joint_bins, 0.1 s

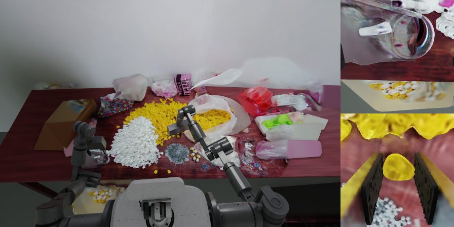R joints 164 -100 -113 -28 19 95 2, 631 -127 34, 8 3 -100, 32 -95 0, 25. L joints -124 -84 108 -110 -24 140 -29, 475 430 138, -1 0 -100, -1 -100 0, 94. Camera -98 -32 1252, 62 -3 -79, -7 -100 -1

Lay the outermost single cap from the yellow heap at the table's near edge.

128 128 128 127 128 129 128 56 128 128 128 128 128 128 128 255
